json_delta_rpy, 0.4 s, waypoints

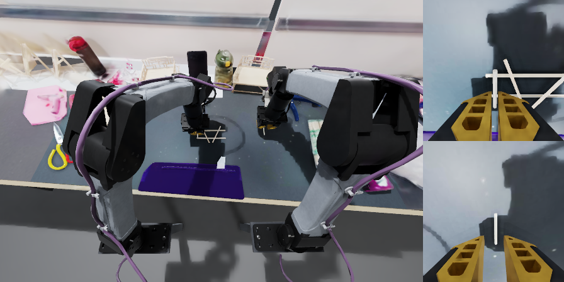R 390 -224 29, 2 0 -100, -9 -100 0, 22. L 365 54 26, 2 -1 -100, 0 -100 1, 4. Camera 50 -1 563, 46 0 -89, -1 -100 0

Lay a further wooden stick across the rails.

{"right": {"position": {"x": 8.0, "y": -2.1, "z": 8.1}, "rotation": {"roll": 0.5, "pitch": -1.5, "yaw": 0.0}, "grip": 0.24}, "left": {"position": {"x": 2.1, "y": -1.8, "z": 8.8}, "rotation": {"roll": -0.1, "pitch": -1.1, "yaw": -0.6}, "grip": 0.00}}
